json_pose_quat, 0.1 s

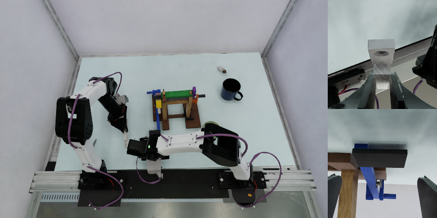R 184 74 44, 46 2 -89, -6 100 -1, 71. L 220 212 80, -30 -40 -87, 9 -91 40, 11. Camera -185 7 961, 50 2 -87, 0 -100 -3
{"right": {"position": [0.184, 0.074, 0.044], "rotation": [0.237, -0.031, 0.971, 0.003], "gripper": 0.071}, "left": {"position": [0.220, 0.212, 0.080], "rotation": [0.206, 0.966, 0.011, -0.156], "gripper": 0.011}}

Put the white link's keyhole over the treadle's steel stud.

{"right": {"position": [0.184, 0.073, 0.043]}, "left": {"position": [0.241, 0.203, 0.096], "rotation": [0.307, 0.941, -0.092, -0.111], "gripper": 0.000}}
